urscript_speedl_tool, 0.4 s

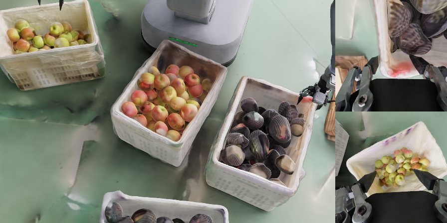R -521 1092 1197, -16 92 -35, -97 -9 22, 101. L 689 1236 754, -15 98 -14, -91 -8 41, 78. Camera 1496, 3 86 50, 100 -4 0

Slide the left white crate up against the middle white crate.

speedl(in_tool([0.000, 0.000, 0.000, 0.00, 0.00, 0.00]), a=5) # right
rq_move(0) # right
speedl(in_tool([-0.017, 0.020, -0.005, 0.00, 0.00, -0.01]), a=5) # left
rq_move(71) # left
